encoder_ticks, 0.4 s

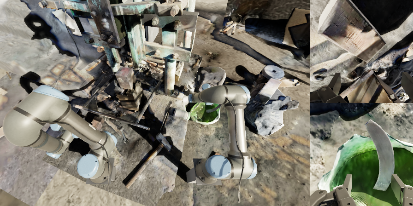R joints -90 -154 -84 -29 61 89, 700 -619 257, 4 -48 -88, -100 0 -4, 60. L joints -24 -111 -145 -13 58 -56, 393 566 431, 50 -20 -84, 77 56 32, 88. Camera -125 -23 1502, 55 1 -84, 1 -100 -1
1027,294,1094,1712,2741,3065,60,1779,790,393,1895,2707,1409,88

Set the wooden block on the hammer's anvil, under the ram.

1027,294,1094,1712,2741,3065,60,1746,597,410,2192,2664,1116,87
